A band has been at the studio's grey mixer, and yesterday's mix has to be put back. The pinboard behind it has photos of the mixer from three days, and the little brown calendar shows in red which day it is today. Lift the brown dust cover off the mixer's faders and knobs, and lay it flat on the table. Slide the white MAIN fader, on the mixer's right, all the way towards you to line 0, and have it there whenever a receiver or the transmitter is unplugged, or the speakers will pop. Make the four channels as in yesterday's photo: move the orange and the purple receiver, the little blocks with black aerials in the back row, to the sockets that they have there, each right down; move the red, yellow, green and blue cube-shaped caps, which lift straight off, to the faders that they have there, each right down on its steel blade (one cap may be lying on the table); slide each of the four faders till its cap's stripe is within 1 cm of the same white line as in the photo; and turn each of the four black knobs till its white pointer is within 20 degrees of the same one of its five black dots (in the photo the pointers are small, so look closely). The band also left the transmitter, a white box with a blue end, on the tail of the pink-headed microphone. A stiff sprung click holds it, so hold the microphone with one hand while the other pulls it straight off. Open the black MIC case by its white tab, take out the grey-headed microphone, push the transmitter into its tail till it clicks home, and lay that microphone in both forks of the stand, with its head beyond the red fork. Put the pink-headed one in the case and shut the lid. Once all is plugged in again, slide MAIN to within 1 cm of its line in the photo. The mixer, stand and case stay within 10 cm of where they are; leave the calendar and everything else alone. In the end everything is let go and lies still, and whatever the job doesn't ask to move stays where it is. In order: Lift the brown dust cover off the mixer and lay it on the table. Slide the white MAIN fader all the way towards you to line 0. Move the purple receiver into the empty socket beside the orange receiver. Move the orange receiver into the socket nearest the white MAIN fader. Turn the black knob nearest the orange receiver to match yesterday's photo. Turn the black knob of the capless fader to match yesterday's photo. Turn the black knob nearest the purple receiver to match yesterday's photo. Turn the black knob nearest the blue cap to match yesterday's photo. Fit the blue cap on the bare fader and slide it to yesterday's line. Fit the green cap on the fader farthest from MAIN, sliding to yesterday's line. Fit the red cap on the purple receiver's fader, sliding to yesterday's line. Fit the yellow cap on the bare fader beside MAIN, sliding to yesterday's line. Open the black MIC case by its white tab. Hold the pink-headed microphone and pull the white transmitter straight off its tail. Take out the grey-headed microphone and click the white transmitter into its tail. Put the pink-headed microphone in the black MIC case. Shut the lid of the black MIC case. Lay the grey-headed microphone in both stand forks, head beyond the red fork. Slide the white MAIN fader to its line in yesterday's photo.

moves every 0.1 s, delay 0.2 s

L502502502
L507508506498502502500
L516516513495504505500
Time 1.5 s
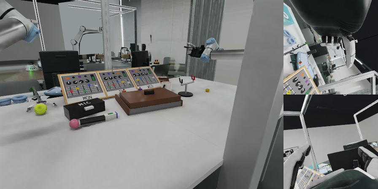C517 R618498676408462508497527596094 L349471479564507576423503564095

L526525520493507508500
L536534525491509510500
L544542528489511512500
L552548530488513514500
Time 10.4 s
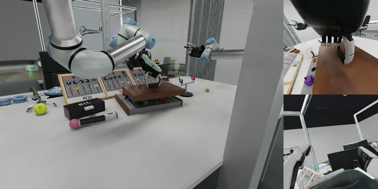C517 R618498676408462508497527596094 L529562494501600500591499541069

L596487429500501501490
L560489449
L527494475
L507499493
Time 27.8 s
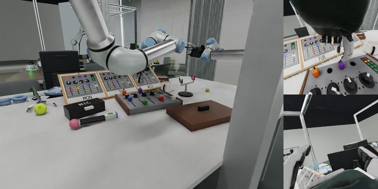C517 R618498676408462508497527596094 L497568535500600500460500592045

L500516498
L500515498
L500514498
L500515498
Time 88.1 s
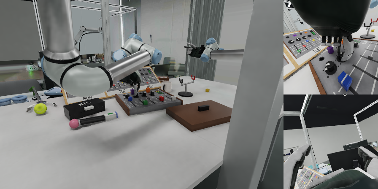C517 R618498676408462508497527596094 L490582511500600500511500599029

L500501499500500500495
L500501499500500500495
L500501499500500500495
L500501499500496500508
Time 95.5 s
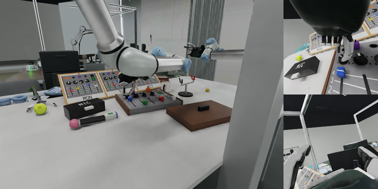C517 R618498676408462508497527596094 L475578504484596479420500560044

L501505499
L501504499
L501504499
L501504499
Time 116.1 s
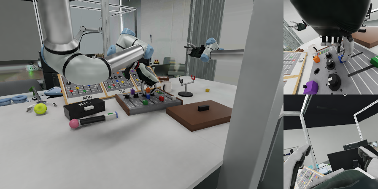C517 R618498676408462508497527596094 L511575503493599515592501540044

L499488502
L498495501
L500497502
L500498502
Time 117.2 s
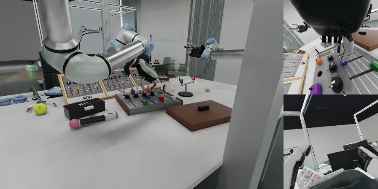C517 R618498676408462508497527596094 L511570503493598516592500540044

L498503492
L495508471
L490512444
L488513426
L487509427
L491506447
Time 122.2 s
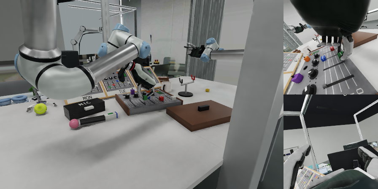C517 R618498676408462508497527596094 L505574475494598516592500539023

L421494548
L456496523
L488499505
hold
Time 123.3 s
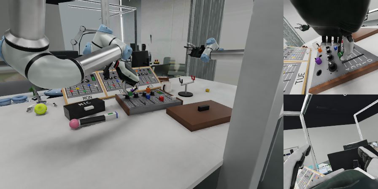C517 R618498676408462508497527596094 L481574491493598516592500540023

L499508499
L500509499
L500508499
L500507499
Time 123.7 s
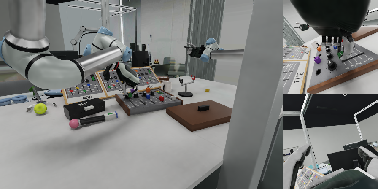C517 R618498676408462508497527596094 L481577491493598516592500540023

L499506499
L499506499
L499506499
L499506498
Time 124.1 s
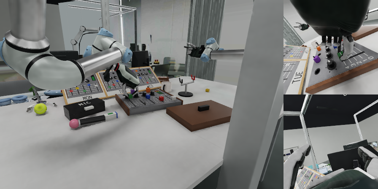C517 R618498676408462508497527596094 L481578491493598516592500540023

L499506498
L499505499
L500505499
L500504499
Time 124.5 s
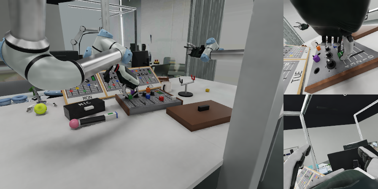C517 R618498676408462508497527596094 L481579491493598516592500540023

L500504499
L500505499
L500505499
L500505499
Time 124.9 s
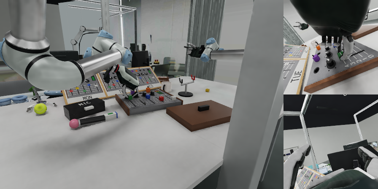C517 R618498676408462508497527596094 L481580491493598516592500540023

L500505499
L500505499
L500505499
L500504499
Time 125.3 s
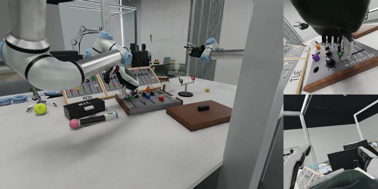C517 R618498676408462508497527596094 L481581491493598516592500540023

L500503499
L500502499
L500502499
L500502499
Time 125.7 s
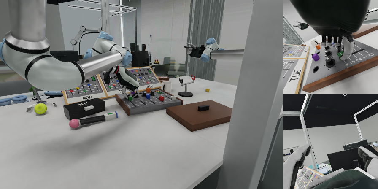C517 R618498676408462508497527596094 L481582491493598516592500540023

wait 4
L501500497
L503499494
L505499489
L506499487
L504499490
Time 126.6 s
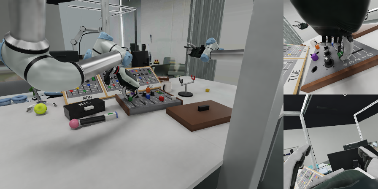C517 R618498676408462508497527596094 L482582489493598516592500540023

L504499490
L505499489
L505499490
L505499490
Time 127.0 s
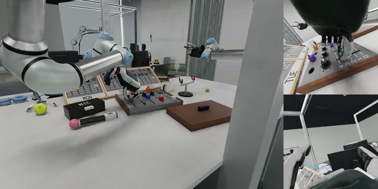C517 R618498676408462508497527596094 L483582485493598516592500540023

L505499488
L505499489
L504500489
L505500488
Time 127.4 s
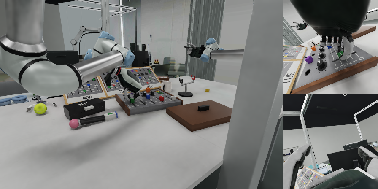C517 R618498676408462508497527596094 L485582481493598516592500540023

L505499489
L505499490
L505499489
L504499490
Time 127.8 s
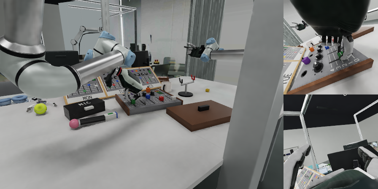C517 R618498676408462508497527596094 L487582477493598516592500540023

L504499492
L504499492
L503499494
L501499497
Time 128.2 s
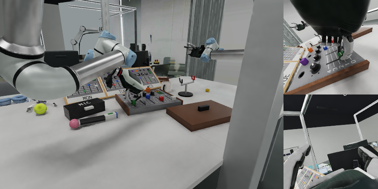C517 R618498676408462508497527596094 L488582473493598516592500540023

L500499500500500500527
L500499500500500500527
L500499500500500500515
L500499500500500500505
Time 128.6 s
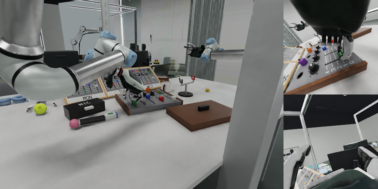C517 R618498676408462508497527596094 L488582473493598516592500540036

hold
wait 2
L500493501500500500506
L500487501500500500506
L500483501500500500508
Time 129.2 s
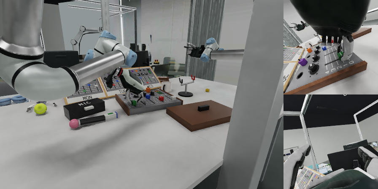C517 R618498676408462508497527596094 L489582473493599516592500540038

L500483501500500500507
L500483501500500500507
L499483501500500500506
L499483501500500500505
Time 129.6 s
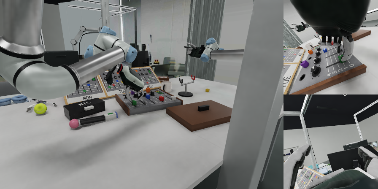C517 R618498676408462508497527596094 L489576473493599516592500539043

L499483501
L500489501
L500495501
hold
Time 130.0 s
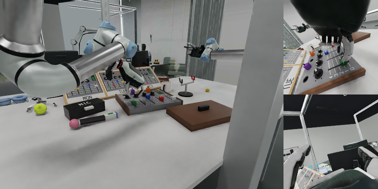C517 R618498676408462508497527596094 L489570473493599515592500539044

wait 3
L508502506
L532506520497499499500
L564509535493500497500
L592507543490500496500
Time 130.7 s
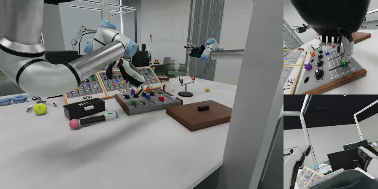C517 R618498676408462508497527596094 L495571478494599514592500540044

L602501541490500495500
L595496532491500496500
L566494519493500497500
L532497507497501499500
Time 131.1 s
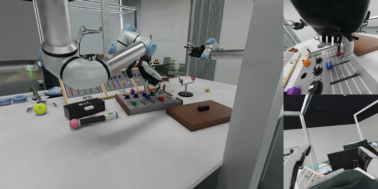C517 R618498676408462508497527596094 L529571492499600502592500540045

L509500500
L501502498
L501502498
L501501498
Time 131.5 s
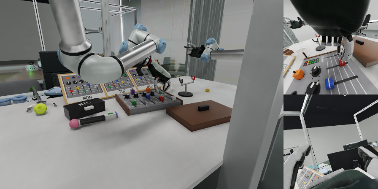C517 R618498676408462508497527596094 L533571493500600500592500540045

hold
hold
hold
hold
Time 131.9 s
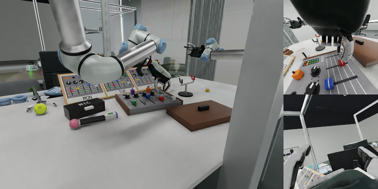C517 R618498676408462508497527596094 L534571493500600500592500540045

L500506500
L500512500
L500513500
L500513500
L500514500
L500512501
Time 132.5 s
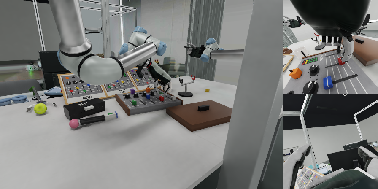C517 R618498676408462508497527596094 L534575493500600500592500539045

L499512501
L499512501
L500512500
L500510500
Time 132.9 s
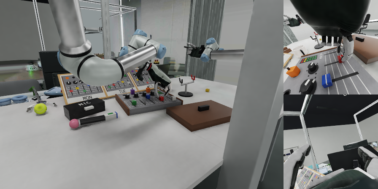C517 R618498676408462508497527596094 L534579493500600500592500539045

L500510500
L499507501
L500504501
hold
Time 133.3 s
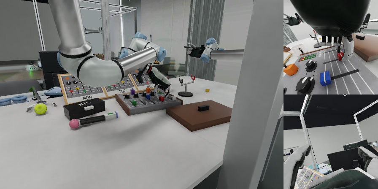C517 R618498676408462508497527596094 L534582493500600500592500539045

L500500501500500500460
L500500501500500500460
L500500501500500500478
L499500500500500500482
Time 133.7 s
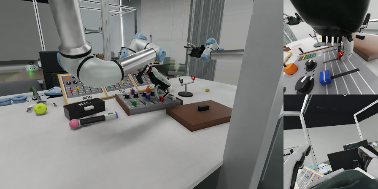C517 R618498676408462508497527596094 L534583493500600500592500539023

L499500500500500500482
L499500500500500500482
L499494500
L499489500
L499484500
L499483502
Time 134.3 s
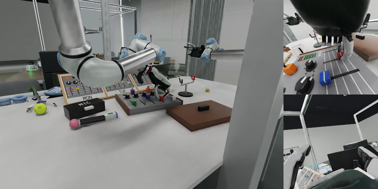C517 R618498676408462508497527596094 L534581492500600500592500539023

L500483502
L501483502
L501488502
L500493502
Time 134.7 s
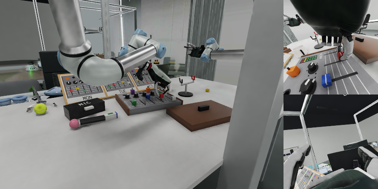C517 R618498676408462508497527596094 L534576492500600500592500539023

L500497502
L500498501
L500498501
L500498501
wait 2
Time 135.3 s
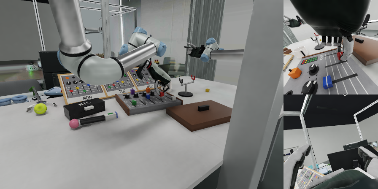C517 R618498676408462508497527596094 L534575493500600500592500539023

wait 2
L482503490
L443507466
L409509441
L416505442
L456502467
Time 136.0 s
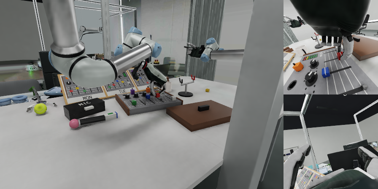C517 R618498676408462508497527596094 L513576479500600500592500539023

L489501491
hold
hold
hold
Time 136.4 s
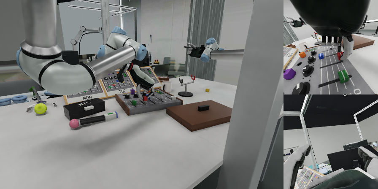C517 R618498676408462508497527596094 L506576474500600500592500539023

L501504499
L501505499
L501507499
L500507498
L501506498
L501505498
L500505498
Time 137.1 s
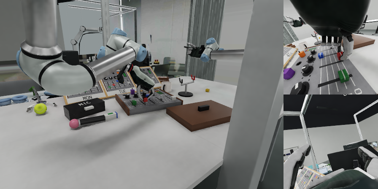C517 R618498676408462508497527596094 L506578474500600500592500539023

L500505499
L500506498
L500505499
L500505498
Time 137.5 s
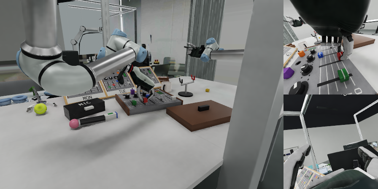C517 R618498676408462508497527596094 L506579474500600500592500539023

L500505498
L500506497
L500506497
L500506497
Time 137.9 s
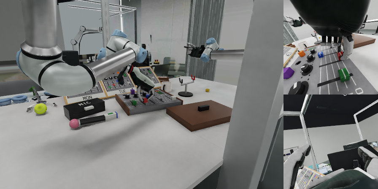C517 R618498676408462508497527596094 L506580475500600501592499539023

L500506497
L500506497
L500506498
L500505498
